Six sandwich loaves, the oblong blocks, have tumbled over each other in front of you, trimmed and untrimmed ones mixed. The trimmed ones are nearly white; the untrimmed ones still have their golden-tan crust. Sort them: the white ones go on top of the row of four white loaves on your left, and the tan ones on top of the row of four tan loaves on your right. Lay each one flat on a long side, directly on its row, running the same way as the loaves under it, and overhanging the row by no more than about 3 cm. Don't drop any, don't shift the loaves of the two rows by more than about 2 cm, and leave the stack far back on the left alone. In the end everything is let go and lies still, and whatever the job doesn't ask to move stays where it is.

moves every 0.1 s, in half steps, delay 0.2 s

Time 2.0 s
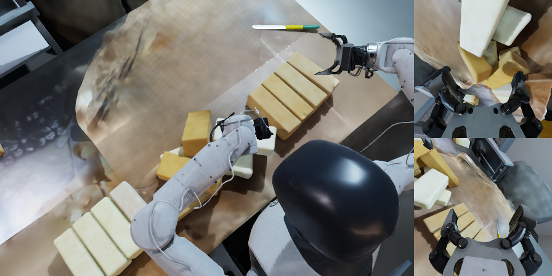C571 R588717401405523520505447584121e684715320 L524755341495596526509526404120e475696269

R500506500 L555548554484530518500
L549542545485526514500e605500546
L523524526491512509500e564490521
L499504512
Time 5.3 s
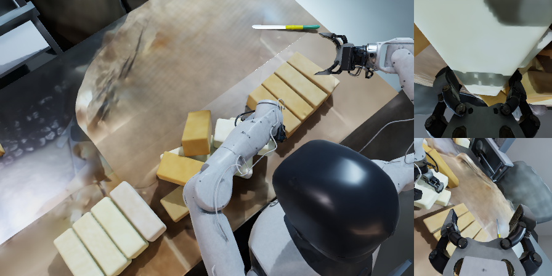C571 R588717401405523520505447584121e684713319 L537783353486598512480509402110e502701285

L499486502501500498460
L499470502501500498460
L500448503506500499460
L500434503507502500460
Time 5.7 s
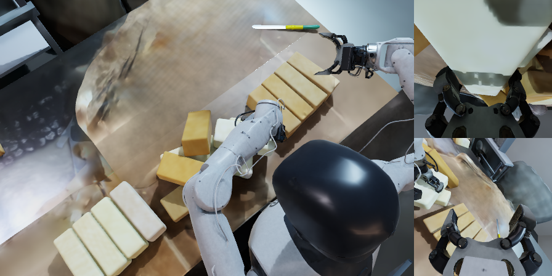C571 R588717401405523520505447584121e684713319 L537779353487598513481510402109e501698285

L500422503508502499460
L499414504510502500490
L498420503507502500490e500440480
L500428503e508444481
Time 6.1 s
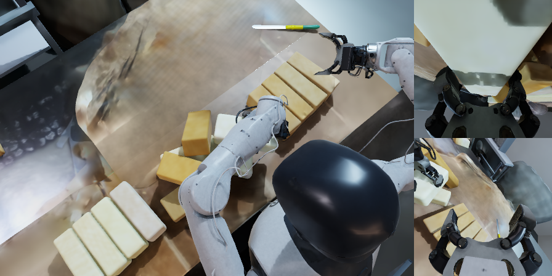C571 R588717401405523520505447584121e684713319 L537765353488598518480515403109e500690282

L496458502
L495484504
L497496500
hold
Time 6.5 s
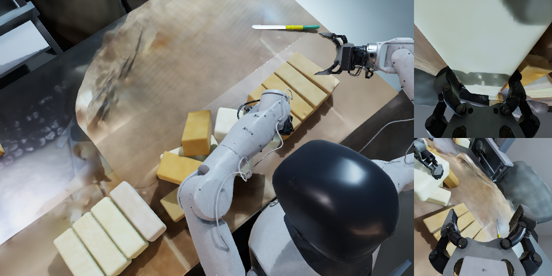C571 R588717401405523520505447584121e684713319 L537758353488597519479516403109e500684280

hold
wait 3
L502472501508500499490
L502442501515502496490
L500414500512502497490
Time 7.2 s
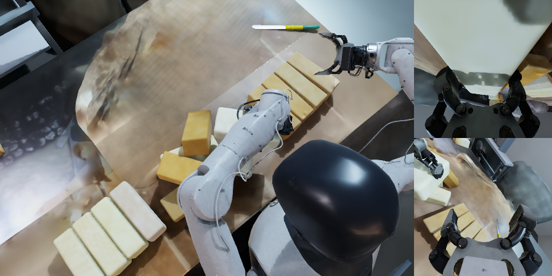C571 R588717401405523520505447584121e684713319 L537756353487597520479518404109e499682279

L497402498
L481402489504490501490
Re498480499 L463410479503482500490e508428451
Re498478499 L438436463503474502490e491430440
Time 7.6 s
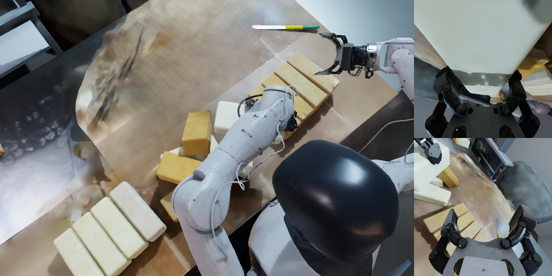C571 R588717401404522520505447584121e684712319 L535736350489596525484523404109e497671271

R502506501 L418460449503466502490
R479516485502496501481 L401488432497456500490
R456530469503494502481 L394504422493452500490
R436548452504490501489 L387512417493450500490
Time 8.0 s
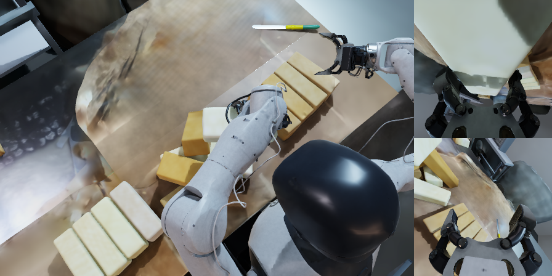C571 R587718401404522520505446584114e684711319 L521730340484596521506523403109e493662261

R426558445507488500500 L389512418491450499490e472468429
R415568437506488502500e492486514 L390516417492450497490e478472430
R410572431506486502500e490488525 L388516420494448498490
R410578426506486499500 L389524418494448498490
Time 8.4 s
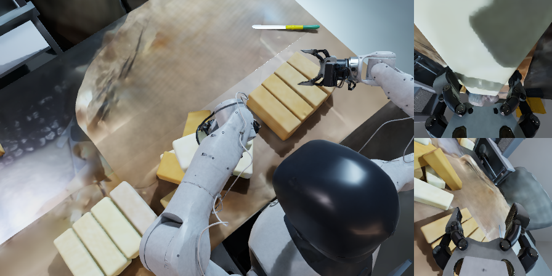C571 R572728391403519516501441581103e683712321 L499732322480598509541517410109e484657247

R409574428504486501500 L392528418497450498490
R412574427506486502500 L394530417498450499490e477494432
R412574427506486502500 L394530417498448499490e485494435
R412574427504484501500 L393528416498448499490
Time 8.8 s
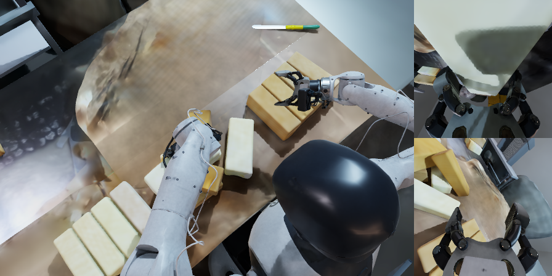C571 R551744376402518508494435576103e678714330 L475738303481598498575513435109e477657232

R412572427503484502500 L393530416498450499490
R412572427505486503500 L394532417498450499490
R412574427506486502500 L396532418498450499490e484512454
R417572431503488502500 L394532417498448499490e488510462
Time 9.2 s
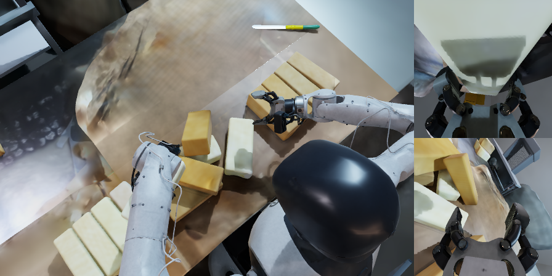C571 R535757365402517501488431571103e669721341 L456744288483598491592512462109e472659222

R422566437503488502500 L394532417498448499490
R435558446503490502500 L393536419498448499490
R448546456502492504500 L395540420498448499490
R474528474 L396546418498448499490
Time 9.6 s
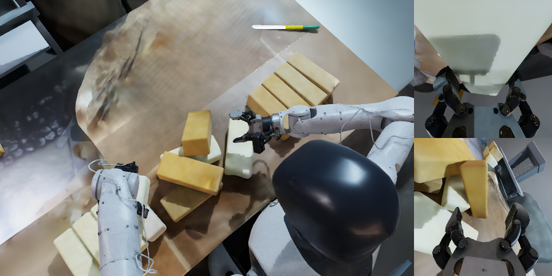C571 R517770352402517493483426565103e656730351 L432751270490598485599511502109e467664214

R494512491 L397548417498450499490e479528502
R503504500 L399550418498450499490e476530513
L394550417496448499490
R504502498 L404548424497452498490
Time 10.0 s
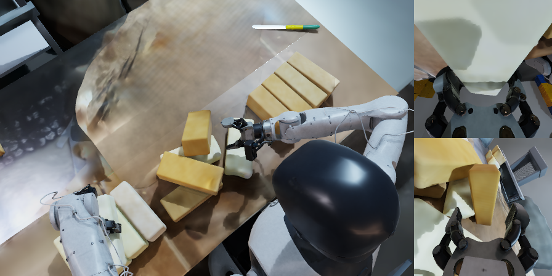C571 R515773350402517492482426565103e652734353 L412761255497598482592509538109e462671214

L413544428497458500490
L430534443497466500490
L444528455497472500490
L469516478499484502490
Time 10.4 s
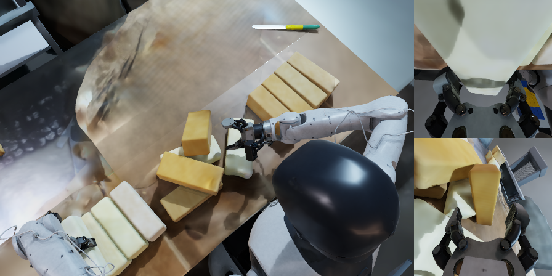C571 R515773349402516492482427566103e652734353 L396768242503598481578509562109e457680216

L489506492
hold
hold
hold
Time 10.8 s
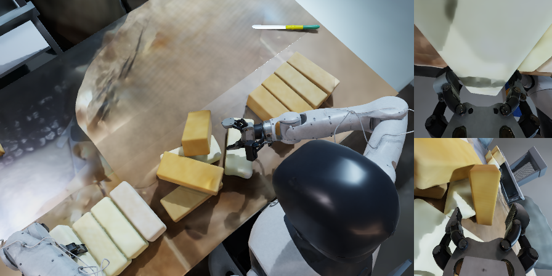C571 R515773349402516492483427566103e651734353 L394770240504598481575510566109e455684218

hold
R478504499500502500500 L498518503498502499490
R460508498 L498534503
R450508491499502502500 L499538502
R449508496 L499530502
R454508492 L499516502497502500514
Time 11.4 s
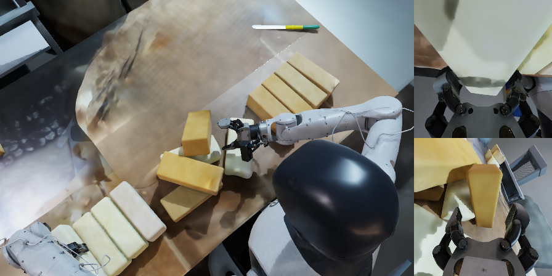C571 R509774350401516494484427566103e646737355 L393775240504598480575510565109e454686220

R459506495 L500506500497502500512e503496517
R463504496 L499482502500500500510
R465502497 L496462495
R471502496 L497440500
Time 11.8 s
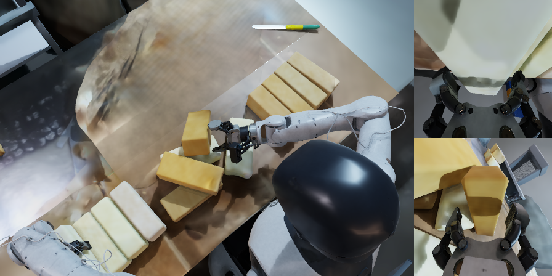C571 R500776349401515494484427566103e638741356 L393774241504598480576510564120e455685222

R472502497 L498428503
R484500498499500502460 L495426504
R496498499499500502460 L496430502
R501498498500500500460 L499460502e512478511
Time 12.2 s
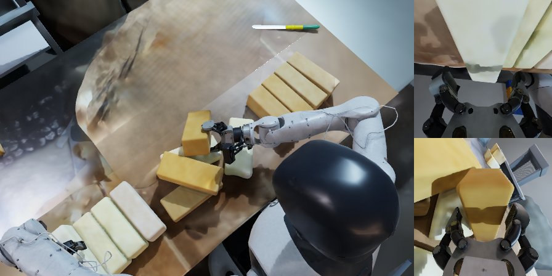C571 R496777348401515494485427566085e634742357 L393760241505598479576510565120e456681222

R504500498500500500460 L499488502e508484516
R501486498500500500460 L497500490
R498472499500500500460 L499502494
R497452498
